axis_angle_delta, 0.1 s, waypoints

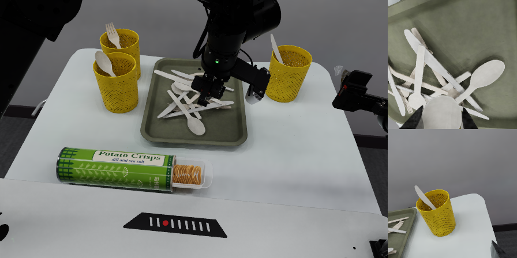R 242 -293 202, 98 5 -18, 1 -98 -22, 88. L 332 -39 93, 28 9 -96, -92 33 -24, 30. Camera -166 -13 507, 68 0 -73, 4 -100 3

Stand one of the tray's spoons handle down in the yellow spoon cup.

right position: 0.0 0.0 0.0
left position: 0.0 -0.2 0.5; rotation: -0.79 -0.60 -0.07 0.7; gripper: 0.0
